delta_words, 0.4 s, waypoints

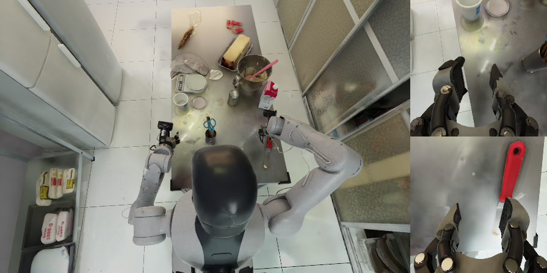R 344 1074 450, -1 97 24, 98 5 -17, 61. L -178 975 420, 12 56 82, 99 0 -14, 34. Camera 1182, -1 93 38, 100 1 0

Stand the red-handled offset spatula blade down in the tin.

R right 69 down 52 away 10 tipnear 14 cw 4 close 1 L right 0 tipaway 0 open 1
